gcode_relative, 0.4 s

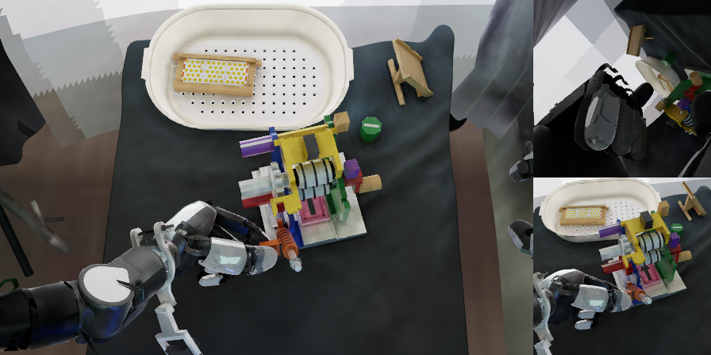R 410 -251 157, 24 54 -81, -94 -8 -33, 44, tips 13 109 82, 16 38 87, 20 76 14, 36 76 4, 53 77 -6. L 346 46 80, 42 -90 9, 61 21 -76, 14, tips 43 -90 60, 38 -49 62, 22 -65 6, 36 -66 -10, 51 -64 -22. Camera 148 15 843, 36 5 -93, 8 -100 -2

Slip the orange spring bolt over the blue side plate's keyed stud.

T1 G91 G1 X0.0 Y0.0 Z0.0 A0.0 B0.0 C0.0 S49.0
T2 G91 G1 X9.2 Y1.7 Z6.7 A-3.8 B10.3 C-0.6 S0.0
